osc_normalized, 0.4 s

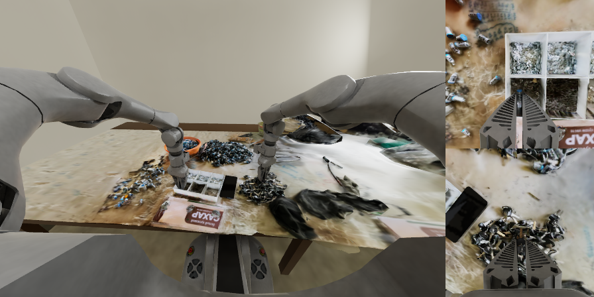R 337 -216 51, 0 -1 -100, 49 -87 1, 20. L 285 270 24, 1 6 -100, -23 -97 -6, 12. Base. Camera -237 23 588, 87 1 -50, 1 -100 0

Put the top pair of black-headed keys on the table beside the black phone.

[-0.019, -0.003, 0.064, -0.009, 0.002, 0.006, 0.75, -0.011, -0.035, 0.132, -0.037, 0.012, -0.015, 0.90, 0.000, 0.000, 0.000]
